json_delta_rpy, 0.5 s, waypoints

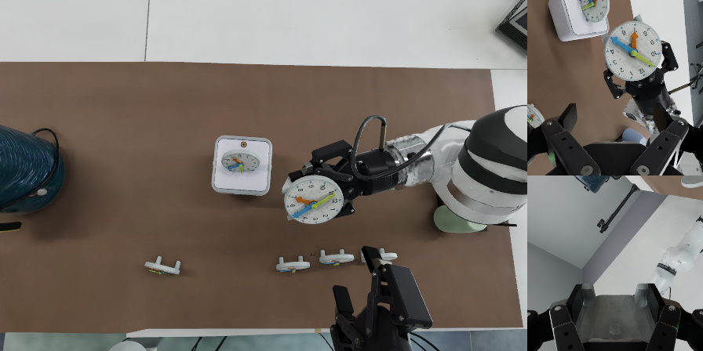R 494 -55 338, -28 96 0, -75 -22 -62, 69. L 387 -123 402, 67 -2 -74, 72 -26 65, 88. Camera 467 7 765, 14 -1 -99, 0 -100 1

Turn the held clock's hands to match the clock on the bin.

{"right": {"position": {"x": -4.3, "y": -4.1, "z": 3.3}, "rotation": {"roll": 1.5, "pitch": -0.8, "yaw": 0.9}, "grip": 0.55}, "left": {"position": {"x": 6.0, "y": -2.0, "z": 16.0}, "rotation": {"roll": -2.5, "pitch": 0.3, "yaw": 0.5}}}
